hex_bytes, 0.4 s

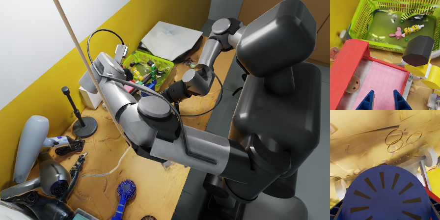R -73 775 627, -73 65 18, -52 -38 -76, 84. L -185 618 652, 6 68 73, 97 12 -19, 20. Camera 866, 0 81 59, 100 0 0

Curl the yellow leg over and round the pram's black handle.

80080080080080080092780B7838E28A684D853CDF
